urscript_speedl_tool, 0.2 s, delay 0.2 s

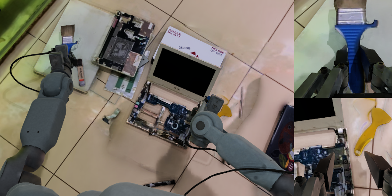R 210 1360 302, 12 94 33, 89 5 -46, 47. L -313 1388 561, -6 72 69, 99 -1 10, 18. Camera 1467, 0 97 26, 100 0 0

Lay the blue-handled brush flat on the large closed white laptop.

speedl(in_tool([0.016, 0.023, 0.032, -0.29, -0.01, 0.65]), a=5) # right
rq_move(140) # right
speedl(in_tool([0.004, -0.004, -0.001, -0.01, 0.01, 0.00]), a=5) # left
rq_move(251) # left
